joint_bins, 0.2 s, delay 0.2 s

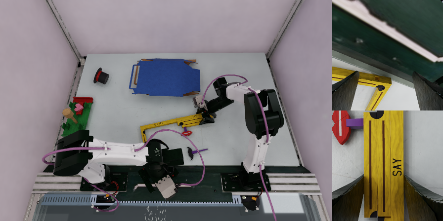R joints 12 114 70 -47 -52 -90, 310 -129 20, -18 76 -62, 98 21 -2, 55. L joints -81 87 51 -53 11 65, 36 79 43, -19 -5 -98, -55 84 6, 81. Camera -163 11 941, 49 3 -87, 0 -100 -3

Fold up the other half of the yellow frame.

128 128 128 128 128 128 43 128 128 127 129 128 128 254
